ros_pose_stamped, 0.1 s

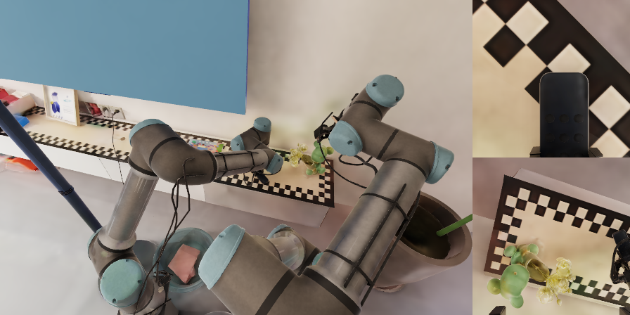R 374 -366 405, 47 1 -88, -1 100 0, 87. L 548 -153 36, 0 0 -100, -47 88 0, 37. Camera -232 -19 951, 70 -2 -72, -3 -100 0
right_pose: {position: {x: 0.3737, y: -0.3662, z: 0.4046}, orientation: {x: -0.007, y: 0.971, z: 0.002, w: 0.240}}
right_gripper: {position: 0.0870}
left_pose: {position: {x: 0.5484, y: -0.1534, z: 0.0360}, orientation: {x: 0.242, y: -0.970, z: -0.002, w: 0.001}}
left_gripper: {position: 0.0369}

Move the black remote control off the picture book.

right_gripper: {position: 0.0876}
left_pose: {position: {x: 0.5477, y: -0.1559, z: 0.0368}, orientation: {x: 0.241, y: -0.970, z: -0.001, w: 0.001}}
left_gripper: {position: 0.0000}
